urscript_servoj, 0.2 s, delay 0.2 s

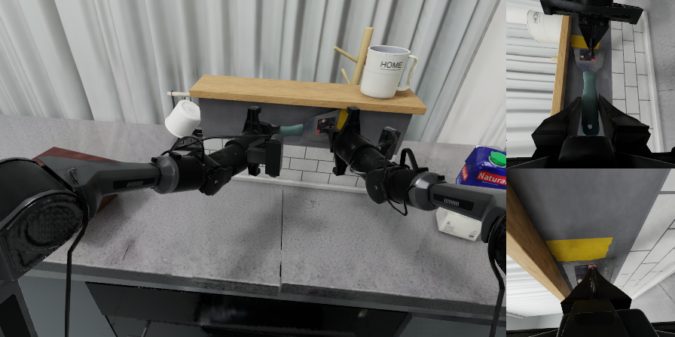R joints 14 102 -68 -6 -27 98, 518 -126 192, 93 36 -3, -3 0 -100, 0. L joints -34 102 -70 9 -24 73, 472 10 196, 85 -53 -8, -11 -3 -99, 27. Camera -103 -1 503, 81 8 -58, 11 -99 2
servoj([0.2499, 1.7881, -1.1821, -0.0992, -0.4727, 1.7190]) # right
rq_move(255) # right
servoj([-0.5855, 1.7825, -1.2241, 0.1648, -0.4182, 1.2691]) # left
rq_move(187) # left

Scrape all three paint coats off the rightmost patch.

servoj([0.1580, 1.7595, -1.1439, -0.1400, -0.4856, 1.7669]) # right
servoj([-0.6633, 1.8728, -1.3749, 0.2761, -0.3855, 1.1853]) # left
rq_move(214) # left
